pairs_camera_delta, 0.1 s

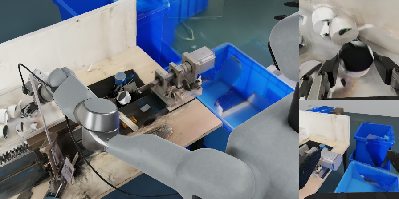R 449 -309 1248, -81 -19 55, 54 -60 59, 100. L -470 41 1400, -60 36 72, 37 -68 64, 52. Camera 1077, 0 -69 -72

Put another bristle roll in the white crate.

L: position x=+0 y=+5 z=+2 rotation rx=-0.3 ry=+0.0 rz=+0.1 grip=-41
